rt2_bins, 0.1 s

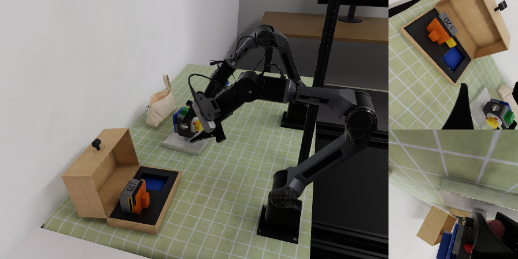R 376 -73 46, 24 77 -59, -96 11 -26, 18. L 264 302 259, 73 6 -68, 61 -52 60, 53. Camera 0 1059 745, 27 -81 -52, -95 -32 0

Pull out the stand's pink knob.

0 128 126 128 128 128 128 255 128 128 128 128 128 128 117
